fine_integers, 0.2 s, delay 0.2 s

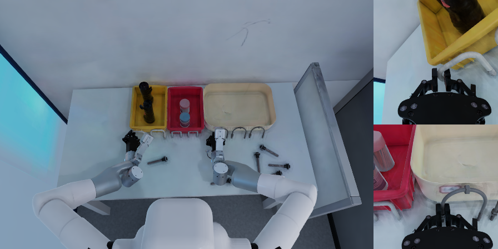R 539 -142 43, 90 2 -44, 2 -100 0, 5. L 533 257 64, 93 14 -35, -15 -71 -69, 11. Camera 10 -15 1262, 43 1 -90, 1 -100 0
53922,-14192,4329,-26526,-272,-16583,520,53267,25711,6409,-20860,7342,-13622,1060

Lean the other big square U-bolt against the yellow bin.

54096,-14179,3794,-26525,-277,-16594,2020,53453,25696,6095,-20844,7316,-13667,2560
